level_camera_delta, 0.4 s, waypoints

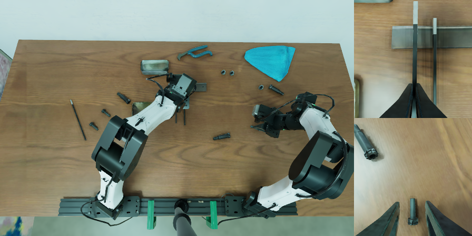R 339 847 281, -48 84 24, 35 -6 94, 30. L 11 845 388, 2 87 49, 100 -3 0, 4. Camera 909, 2 94 34, 100 -2 0

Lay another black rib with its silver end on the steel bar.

R508508501503501502501 L511499504504498500496
